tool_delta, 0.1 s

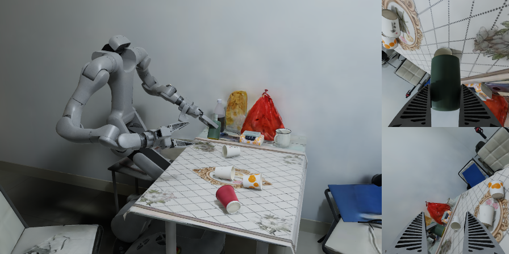R -8 612 1581, 84 8 54, 26 81 -53, 93. L 138 714 1960, 81 56 -18, -13 45 88, 67. Camera 878, 0 34 94, 100 0 0

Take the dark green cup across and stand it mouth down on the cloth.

R500500500500500500502 L498522502495493519494
